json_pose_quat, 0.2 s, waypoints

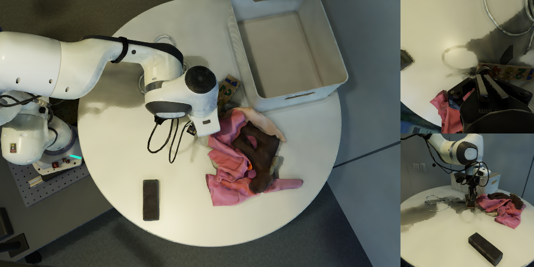R 454 -206 53, 1 0 -100, 84 54 0, 7. Camera 311 -468 1056, 12 22 -97, 89 -46 0
{"arm": {"position": [0.454, -0.206, 0.053], "rotation": [0.003, 0.478, 0.878, 0.000], "gripper": 0.007}}

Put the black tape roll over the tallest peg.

{"arm": {"position": [0.457, -0.208, 0.038], "rotation": [0.000, 0.480, 0.877, 0.002], "gripper": 0.020}}
